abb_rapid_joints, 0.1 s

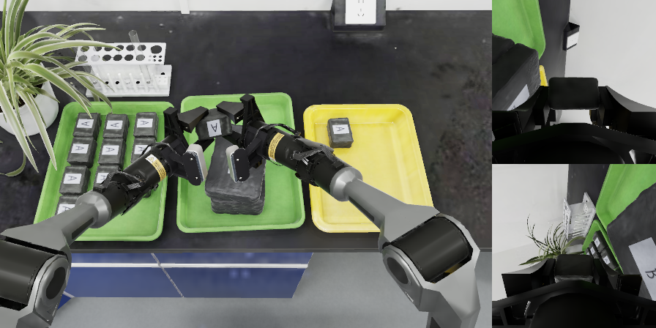R joints 31 117 -77 -55 -24 -32, 455 58 192, 60 74 -31, -34 -11 -93, 53. L joints -13 102 -48 37 -41 48, 441 104 193, 78 -59 -21, 34 11 94, 53. Camera -25 6 896, 48 1 -88, 2 -100 -1
T_ROB_R: MoveAbsJ [31.2,116.7,-77.0,-54.7,-24.4,-32.1], vmax, fine, tool0;
T_ROB_R: g_MoveTo 52.8;
T_ROB_L: MoveAbsJ [-13.4,102.4,-48.5,37.3,-41.1,48.2], vmax, fine, tool0;
T_ROB_L: g_MoveTo 53.0;

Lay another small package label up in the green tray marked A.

T_ROB_R: MoveAbsJ [31.1,116.4,-77.0,-54.8,-24.6,-32.0], vmax, fine, tool0;
T_ROB_R: g_MoveTo 11.8;
T_ROB_L: g_MoveTo 12.4;
